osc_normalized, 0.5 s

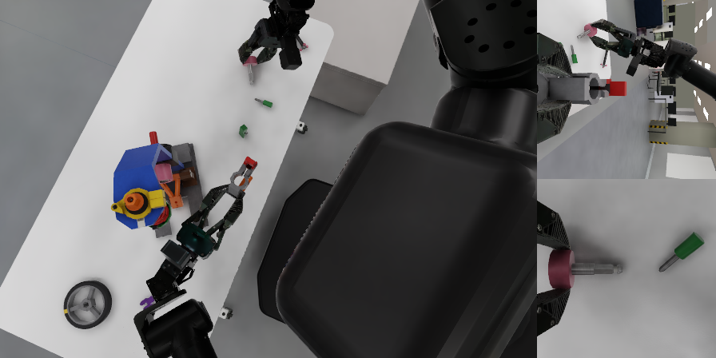R 414 -457 25, 41 25 -88, 70 53 48, 44. L 276 -54 192, -20 -96 -19, -98 21 -1, 26. Camera 161 16 958, 7 -16 -98, -93 -38 0

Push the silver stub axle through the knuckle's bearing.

[-0.026, 0.043, 0.164, -0.001, 0.029, -0.036, 1.00, 0.000, 0.000, 0.000, 0.000, 0.000, 0.000, 1.00]
